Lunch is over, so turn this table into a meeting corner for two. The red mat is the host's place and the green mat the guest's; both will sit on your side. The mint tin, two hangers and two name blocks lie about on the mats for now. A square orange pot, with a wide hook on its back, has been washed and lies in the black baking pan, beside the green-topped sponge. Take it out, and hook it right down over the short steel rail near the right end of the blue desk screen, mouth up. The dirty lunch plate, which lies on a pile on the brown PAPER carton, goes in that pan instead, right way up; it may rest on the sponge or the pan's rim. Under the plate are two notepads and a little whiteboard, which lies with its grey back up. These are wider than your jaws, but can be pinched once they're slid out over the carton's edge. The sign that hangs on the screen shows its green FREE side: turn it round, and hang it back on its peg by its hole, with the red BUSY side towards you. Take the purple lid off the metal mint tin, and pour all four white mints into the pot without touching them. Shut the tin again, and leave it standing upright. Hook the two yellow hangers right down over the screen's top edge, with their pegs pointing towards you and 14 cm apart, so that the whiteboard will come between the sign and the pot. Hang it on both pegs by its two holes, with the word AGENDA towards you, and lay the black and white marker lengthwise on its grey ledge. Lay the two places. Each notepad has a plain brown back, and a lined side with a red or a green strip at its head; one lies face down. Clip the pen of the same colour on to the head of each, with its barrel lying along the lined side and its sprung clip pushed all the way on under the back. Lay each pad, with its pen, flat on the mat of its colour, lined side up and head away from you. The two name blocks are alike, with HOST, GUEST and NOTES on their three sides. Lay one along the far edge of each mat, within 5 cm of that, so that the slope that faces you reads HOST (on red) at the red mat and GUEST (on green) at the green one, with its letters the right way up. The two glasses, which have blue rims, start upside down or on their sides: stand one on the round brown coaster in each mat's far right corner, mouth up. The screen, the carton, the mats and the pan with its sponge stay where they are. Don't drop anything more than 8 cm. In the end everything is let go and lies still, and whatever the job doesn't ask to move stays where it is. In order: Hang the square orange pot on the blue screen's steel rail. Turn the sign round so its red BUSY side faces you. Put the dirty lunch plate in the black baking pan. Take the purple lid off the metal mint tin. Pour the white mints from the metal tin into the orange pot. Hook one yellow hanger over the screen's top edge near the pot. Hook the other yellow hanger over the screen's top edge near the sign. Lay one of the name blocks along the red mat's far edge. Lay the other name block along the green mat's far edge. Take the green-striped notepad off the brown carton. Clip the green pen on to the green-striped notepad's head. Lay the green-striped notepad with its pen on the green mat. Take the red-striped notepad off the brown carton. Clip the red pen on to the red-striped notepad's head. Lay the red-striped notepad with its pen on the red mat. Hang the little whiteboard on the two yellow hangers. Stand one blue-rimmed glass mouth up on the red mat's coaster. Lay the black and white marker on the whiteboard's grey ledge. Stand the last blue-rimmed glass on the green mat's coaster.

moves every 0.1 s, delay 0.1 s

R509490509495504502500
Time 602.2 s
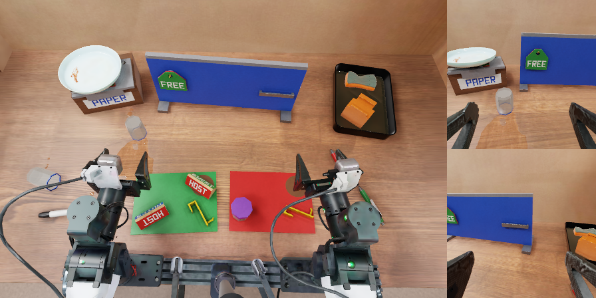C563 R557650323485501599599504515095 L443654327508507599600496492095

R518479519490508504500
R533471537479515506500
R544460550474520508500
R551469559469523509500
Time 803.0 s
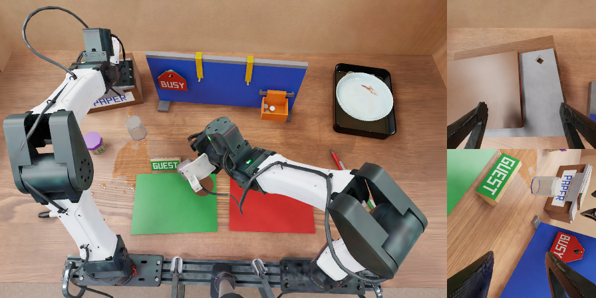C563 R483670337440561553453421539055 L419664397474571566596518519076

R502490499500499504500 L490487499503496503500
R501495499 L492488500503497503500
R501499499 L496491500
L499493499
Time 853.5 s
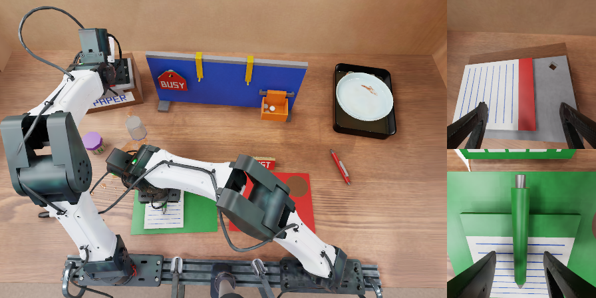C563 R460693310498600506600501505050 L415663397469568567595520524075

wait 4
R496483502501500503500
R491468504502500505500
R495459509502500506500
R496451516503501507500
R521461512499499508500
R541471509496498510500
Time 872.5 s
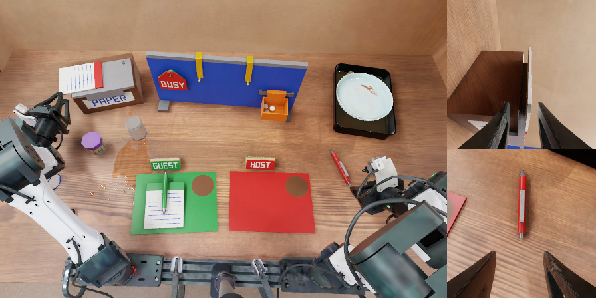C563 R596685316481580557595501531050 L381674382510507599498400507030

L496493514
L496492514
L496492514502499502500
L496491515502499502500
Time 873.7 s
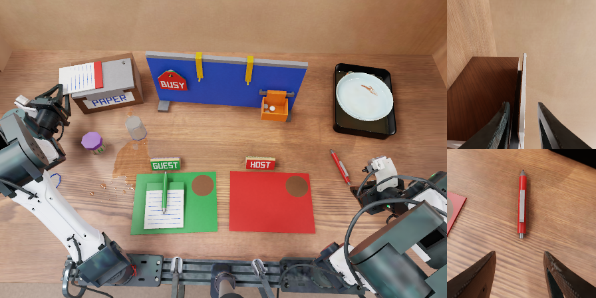C563 R596685316481580557595501531050 L380672388509506599499400506030

L500499501
L500499500500501501469
L500499500500501501469
L500499500500501501491
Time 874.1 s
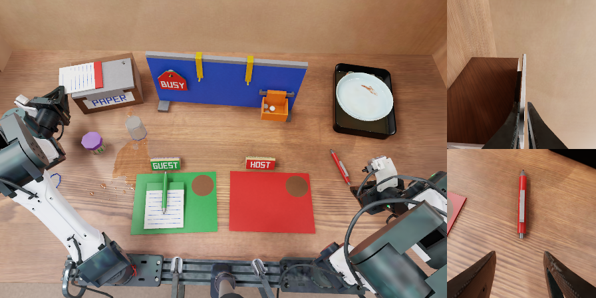C563 R596685316481580557595501531050 L380671388509506599499400506005

hold
L500500499500500501495
L500500499500500501495
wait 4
R494509498498500501500
R488515497496500503500
R484520495494500504500
R484523495494501504500
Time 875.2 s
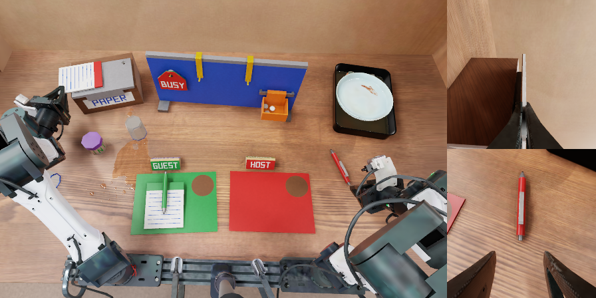C563 R594686317480580556595501532050 L380671388509506599499400506005

R488521498495502503500
R493515501497502502500
R496511500497502502500
R498508500498501501500
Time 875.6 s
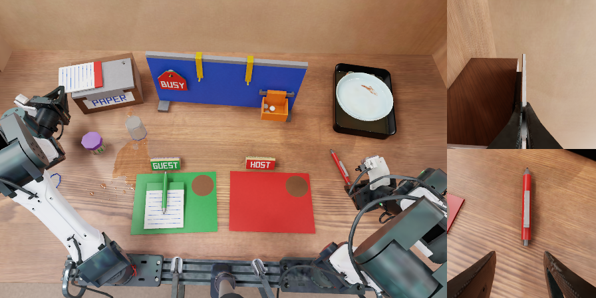C563 R593689318480580556595502531050 L380671388509505599500400506005

R499506501499501500500
R500504503
R501504504500500500500
R501504503
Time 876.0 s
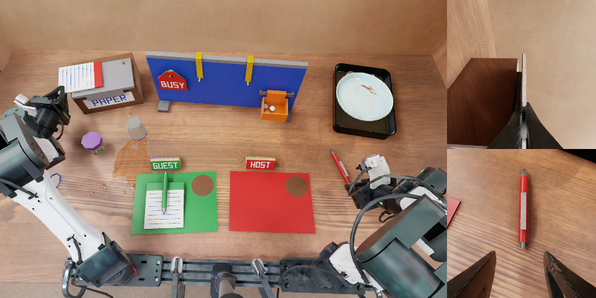C563 R594689319480580557595502531050 L380671388509505599500400505005

R501503503
R501501502
R501501502
R501501503
R501501503
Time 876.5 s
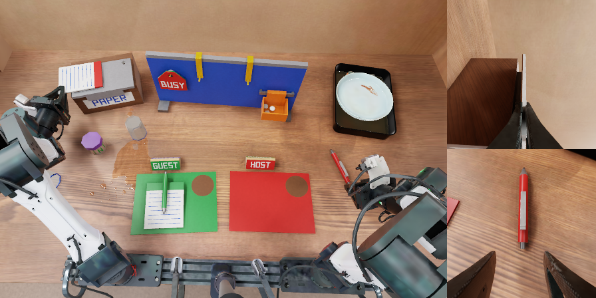C563 R594690319480580556595502531050 L380671388509505599500400505005

R500500502
hold
R500504504
R499508507
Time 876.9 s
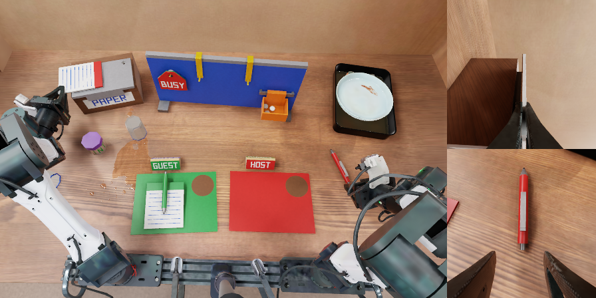C563 R594690320481580557595501531050 L380671388509505599500400505005

R497512507
R495513504
R494514501498502502500
R494512497497502502500
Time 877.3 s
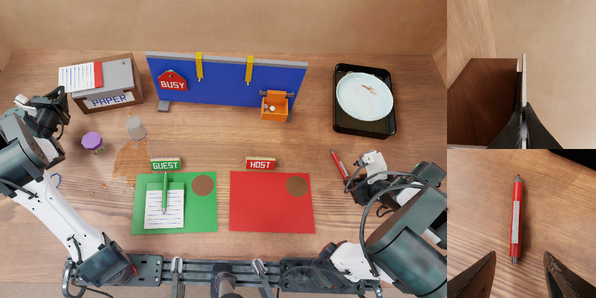C563 R595692325482579559595498532050 L380671388509505599501400505005

R492513494496501502500
R491515494496501502500
R490516495496501502500
R490517493496501503500
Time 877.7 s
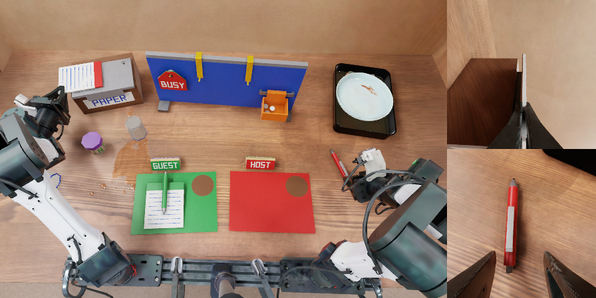C563 R595693327483579560595497531050 L380671388509505599501400505005

R490515491496501503500
R491513490496501503500
R491511490496501503500
R492510490496501503500
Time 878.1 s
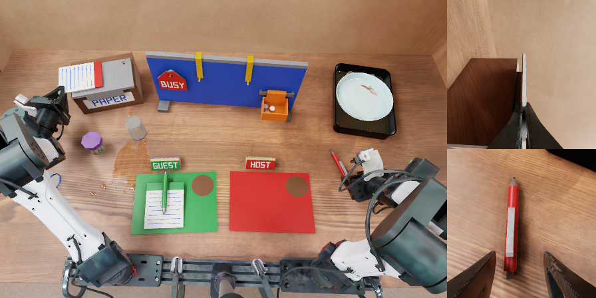C563 R595694327482579559595498531050 L380671388509505599500400505005

R492510490496500502500
R492510490496500502500
R494508492497500502500
R497505495
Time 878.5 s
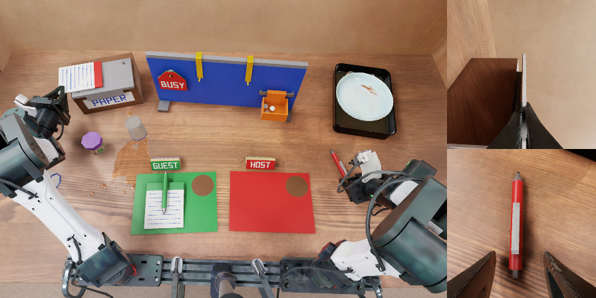C563 R593696325481580557595500530050 L380671388509506599500400505005

R498502497
R499501498
hold
hold
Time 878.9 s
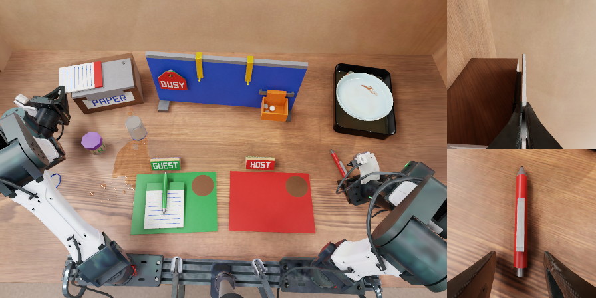C563 R593697325481580557595501530050 L380671388509506599500400506005

R500500499500500500460
R500499499500500500460
R501499500500500500471
R501499500500500499488
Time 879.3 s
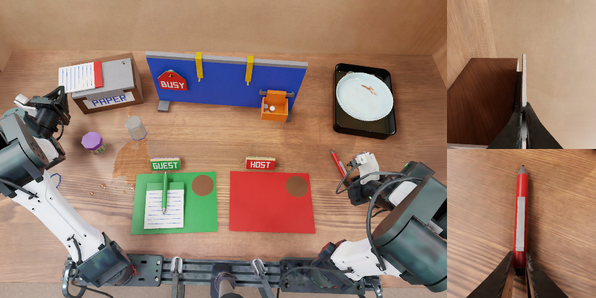C563 R592697325480580557595502530013 L380671388509506599500400506005

R501499500500500499489
R501499500500500499489
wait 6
R505477505503500498490 L500481500501500501495
R510454510505500496490 L500463500502500502495
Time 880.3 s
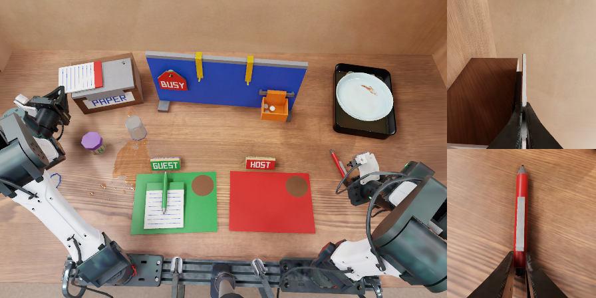C563 R592696323480581555595503530013 L380671388509506599500400506005

R501445516511496491490 L511461490499501501495
R492444523518491487490 L520461481497502501495
R473452527525483483490 L537464471492503500495
R463458533531478478490 L549466467489505500495
